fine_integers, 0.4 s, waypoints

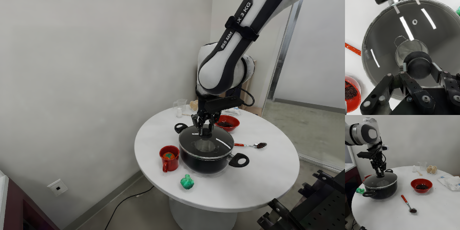R 524 95 157, -1 0 -100, 5 100 0, 45. Camera 137 403 501, 82 -33 -47, -40 -91 -7
52448,9469,15719,-826,-31256,-63,4543

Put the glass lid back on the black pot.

52498,9443,15306,-945,-31359,-108,486
